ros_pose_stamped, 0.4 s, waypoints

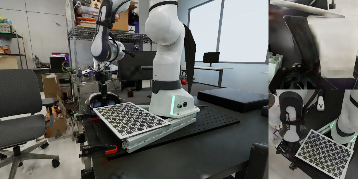R 224 -277 39, 1 0 -100, -1 -100 0, 83. Camera 349 528 273, -36 -91 -21, -93 36 0
pose: {position: {x: 0.2238, y: -0.2775, z: 0.0390}, orientation: {x: -1.000, y: 0.007, z: -0.003, w: 0.002}}
gripper: {position: 0.0828}

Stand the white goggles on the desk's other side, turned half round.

pose: {position: {x: 0.2298, y: -0.2708, z: 0.1074}, orientation: {x: -1.000, y: -0.007, z: 0.002, w: 0.001}}
gripper: {position: 0.0496}
